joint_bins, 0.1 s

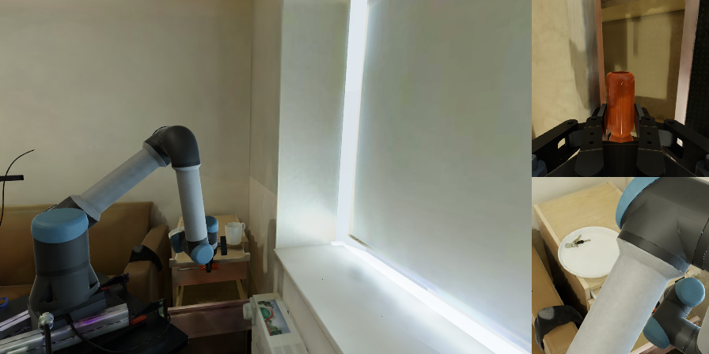R joints -196 -38 121 -184 -64 26, 574 83 -48, 30 37 -88, -56 -68 -47, 29. Camera -208 -836 540, 79 60 -13, 60 -80 2

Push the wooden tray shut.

129 128 127 128 128 129 0
